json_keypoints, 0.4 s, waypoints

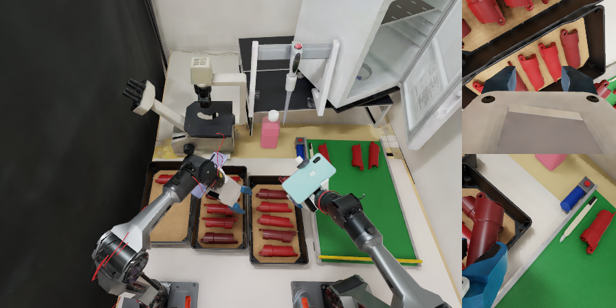R 300 -190 140, 60 15 -79, 57 -78 28, 32. L 265 -1 153, 17 -38 -91, 87 -38 32, 48. Camera -117 25 1007, 56 2 -83, 1 -100 -2
{"right": {"points": [228.2, -208.7, 234.1, 285.3, -169.9, 132.5, 314.7, -210.3, 147.0]}, "left": {"points": [245.2, 44.9, 261.7, 294.9, -14.2, 163.7, 235.7, 11.7, 141.8]}}

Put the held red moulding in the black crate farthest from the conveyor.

{"right": {"points": [200.6, -186.5, 239.6, 254.1, -144.5, 138.1, 286.1, -173.8, 153.3]}, "left": {"points": [254.9, 26.3, 269.2, 307.4, -38.4, 175.4, 246.7, -7.3, 148.6]}}
